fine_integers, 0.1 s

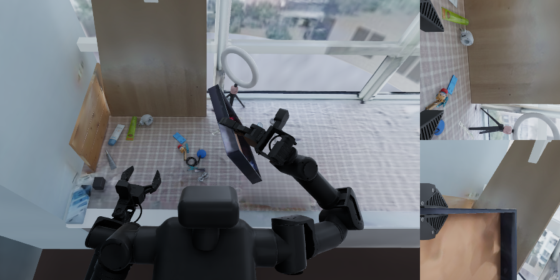R 442 -65 437, 62 73 -28, 7 -41 -91, 8. L 370 263 193, 95 -17 -26, -17 -99 1, 108. Camera -128 -1 1215, 53 -1 -85, 0 -100 2
44209,-6494,43733,-18785,3611,-7081,811,37039,26317,19333,24018,-1909,18316,10780

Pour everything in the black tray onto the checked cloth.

43682,-6712,45094,-19959,2992,-8124,0,37036,26337,19328,24023,-1908,18315,10780
